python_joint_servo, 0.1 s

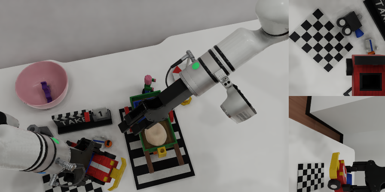R joints 63 83 -150 -54 -24 -63 -10, 327 37 260, -19 84 -51, -10 50 86, 42. L joints -34 -83 112 107 -70 -85 -105, 294 134 187, 8 -32 -94, 77 -58 26, 48. Camera 111 68 804, 45 -11 -89, -25 -97 0
right.servo_j([1.096, 1.450, -2.610, -0.942, -0.426, -1.102, -0.172])
right.gripper.move(0.042)
left.servo_j([-0.599, -1.455, 1.948, 1.864, -1.222, -1.489, -1.838])
left.gripper.move(0.048)

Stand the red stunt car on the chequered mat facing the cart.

left.servo_j([-0.611, -1.492, 1.977, 1.813, -1.171, -1.509, -1.978])
left.gripper.move(0.005)
